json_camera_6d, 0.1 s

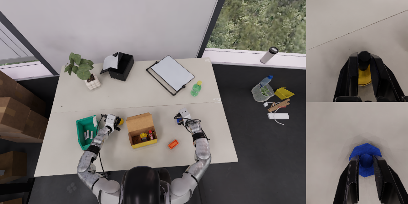R 185 120 1018, -27 -4 96, 88 -42 23, 18. L -221 107 999, 36 -44 83, 91 37 -20, 15. Camera 1002, 0 -43 -90
{"right": {"position": [0.185, 0.120, 1.018], "rotation": [-0.397, -0.906, -0.149, 0.878, -0.422, 0.226], "gripper": 0.018}, "left": {"position": [-0.221, 0.107, 0.999], "rotation": [0.218, -0.820, -0.529, 0.908, 0.369, -0.197], "gripper": 0.015}}

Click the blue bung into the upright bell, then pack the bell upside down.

{"right": {"position": [0.186, 0.120, 1.019], "rotation": [-0.406, -0.902, -0.145, 0.874, -0.429, 0.226], "gripper": 0.000}, "left": {"position": [-0.221, 0.107, 0.999], "rotation": [0.218, -0.820, -0.529, 0.909, 0.369, -0.197], "gripper": 0.000}}
